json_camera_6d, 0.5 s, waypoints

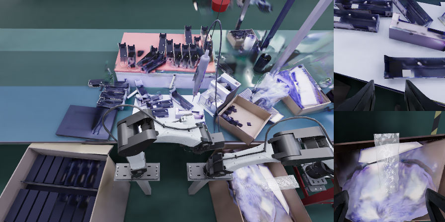R 635 308 803, 11 53 84, 9 84 -54, 97. L 84 97 814, -19 -20 96, 97 -21 15, 39. Camera 843, 1 -54 -84
{"right": {"position": [0.635, 0.308, 0.803], "rotation": [0.990, -0.133, -0.044, 0.088, 0.836, -0.541], "gripper": 0.097}, "left": {"position": [0.084, 0.097, 0.814], "rotation": [-0.174, -0.958, -0.229, 0.967, -0.210, 0.145], "gripper": 0.039}}

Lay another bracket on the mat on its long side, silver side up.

{"right": {"position": [0.635, 0.308, 0.803], "rotation": [0.990, -0.133, -0.044, 0.088, 0.837, -0.541], "gripper": 0.098}, "left": {"position": [0.083, 0.104, 0.866], "rotation": [-0.177, -0.958, -0.225, 0.970, -0.208, 0.122], "gripper": 0.040}}
